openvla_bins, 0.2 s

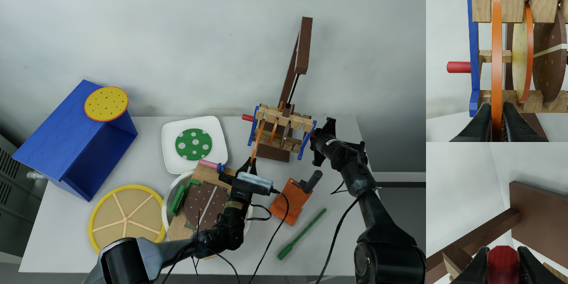R 317 -20 885, -2 -29 96, -21 94 28, 17. L 108 57 802, 33 -78 52, 94 27 -18, 6. Camera 944, -2 -51 -86

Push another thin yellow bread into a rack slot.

128 128 128 128 128 128 0 129 125 130 128 128 128 3
